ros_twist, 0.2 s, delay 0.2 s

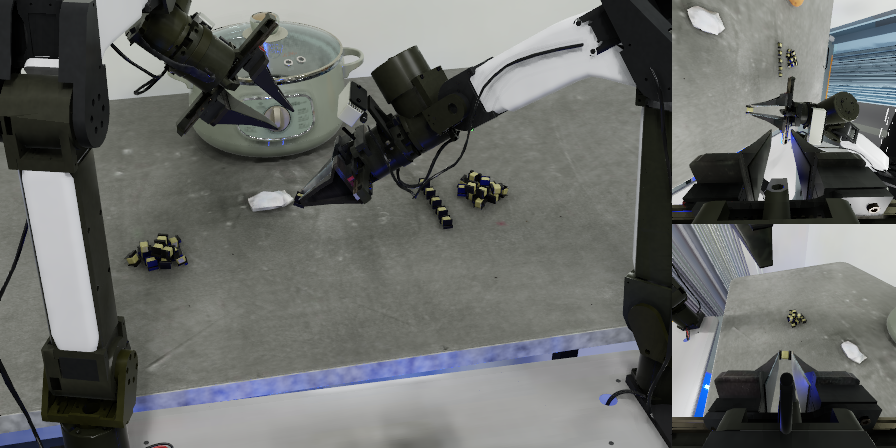R 291 39 119, 15 81 -57, 97 -22 -6, 17. L 288 75 234, 1 -74 -68, 1 -67 74, 26. Camera -756 208 748, 83 -16 -53, -19 -98 0

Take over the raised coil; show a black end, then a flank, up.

right_twist: {linear: {x: 0.016, y: -0.069, z: 0.039}, angular: {x: 0.34, y: -0.11, z: 0.22}}
right_gripper: {position: 0.000}
left_twist: {linear: {x: 0.010, y: -0.068, z: -0.053}, angular: {x: 0.00, y: 0.00, z: 0.00}}
left_gripper: {position: 0.026}
